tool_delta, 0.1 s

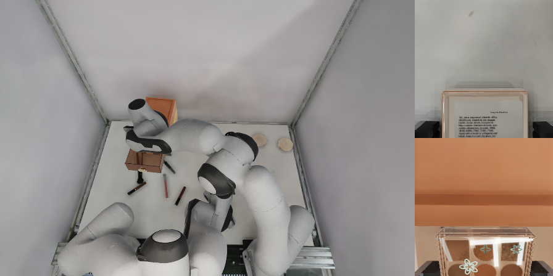R -261 991 638, 1 100 -1, 100 -1 -9, 63. L 79 1164 350, -1 100 1, -60 -1 80, 77. Camera 1181, 2 83 56, 100 -2 0

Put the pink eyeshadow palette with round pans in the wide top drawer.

R503501504502502500498 L498499504502499500501
